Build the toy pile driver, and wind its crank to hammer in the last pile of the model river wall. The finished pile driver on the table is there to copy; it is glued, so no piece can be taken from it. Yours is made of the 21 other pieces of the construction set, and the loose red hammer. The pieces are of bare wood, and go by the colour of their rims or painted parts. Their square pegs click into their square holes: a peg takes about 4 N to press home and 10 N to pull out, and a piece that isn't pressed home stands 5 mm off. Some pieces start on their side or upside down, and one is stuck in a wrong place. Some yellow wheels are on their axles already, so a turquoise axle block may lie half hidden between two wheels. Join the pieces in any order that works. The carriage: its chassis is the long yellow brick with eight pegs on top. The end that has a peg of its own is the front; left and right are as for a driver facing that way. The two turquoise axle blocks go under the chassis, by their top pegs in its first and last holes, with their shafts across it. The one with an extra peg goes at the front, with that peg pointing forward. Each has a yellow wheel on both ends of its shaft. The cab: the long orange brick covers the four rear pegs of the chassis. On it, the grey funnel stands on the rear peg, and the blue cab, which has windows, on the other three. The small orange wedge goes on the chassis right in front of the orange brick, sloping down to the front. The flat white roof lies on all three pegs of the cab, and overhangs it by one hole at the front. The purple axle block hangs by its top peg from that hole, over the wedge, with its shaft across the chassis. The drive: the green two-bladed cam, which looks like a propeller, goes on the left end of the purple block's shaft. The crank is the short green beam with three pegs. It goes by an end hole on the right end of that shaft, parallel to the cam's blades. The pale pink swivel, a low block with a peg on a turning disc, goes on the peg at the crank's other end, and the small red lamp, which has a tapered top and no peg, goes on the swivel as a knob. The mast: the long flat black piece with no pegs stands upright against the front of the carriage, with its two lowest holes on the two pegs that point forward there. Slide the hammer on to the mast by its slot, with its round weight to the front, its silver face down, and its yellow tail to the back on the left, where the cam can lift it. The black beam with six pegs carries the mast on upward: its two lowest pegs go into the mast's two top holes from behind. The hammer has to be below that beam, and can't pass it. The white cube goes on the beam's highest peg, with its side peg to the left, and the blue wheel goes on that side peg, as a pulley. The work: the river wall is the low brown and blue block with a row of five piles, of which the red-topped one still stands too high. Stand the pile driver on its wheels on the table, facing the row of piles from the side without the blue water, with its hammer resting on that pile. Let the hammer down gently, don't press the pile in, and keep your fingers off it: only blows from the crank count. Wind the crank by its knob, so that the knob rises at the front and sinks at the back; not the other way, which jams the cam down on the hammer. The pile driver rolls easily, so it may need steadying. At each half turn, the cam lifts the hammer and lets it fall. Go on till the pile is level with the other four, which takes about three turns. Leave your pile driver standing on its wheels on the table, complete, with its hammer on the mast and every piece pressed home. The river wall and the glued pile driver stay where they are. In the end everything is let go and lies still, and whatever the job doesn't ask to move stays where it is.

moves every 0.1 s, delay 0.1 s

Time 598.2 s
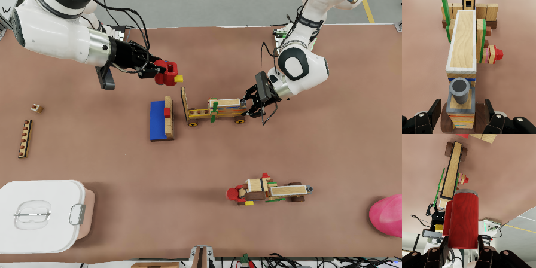C569 R462639368571566526461505592043e374563459 L535711363429570494492501600064e603569430

R519498473509508483490
R515502475508507484490
R511504476507507485490
R507506478505506488490
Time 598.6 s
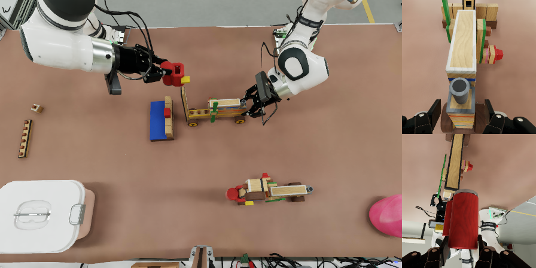C569 R466639366577558527464503593043e372563454 L535711363429570494492501600064e603569430

R504508479503506491490
R502509480502505492490
R502509481502505493490
R502508482502505493490
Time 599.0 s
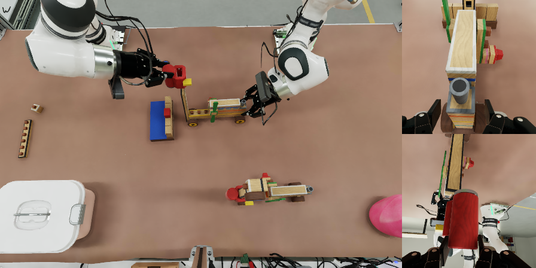C569 R467642365579555528465503594043e370563451 L535711363429570494492501600064e603569430

R502506481502505493490
R502503481502505493490
R502501481502505494490
R502500481502505494490
